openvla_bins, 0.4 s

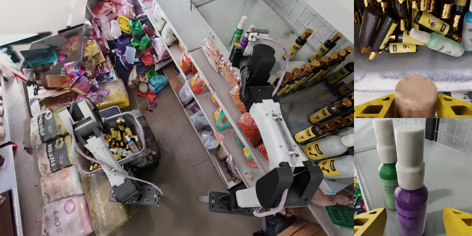R 248 -258 636, 12 -81 57, 99 12 -4, 54. L -402 115 978, 4 73 69, 93 -28 24, 33. Camera 524, 2 -39 -92

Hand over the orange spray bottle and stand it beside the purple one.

126 150 114 127 128 128 147 162 117 117 118 128 102 0
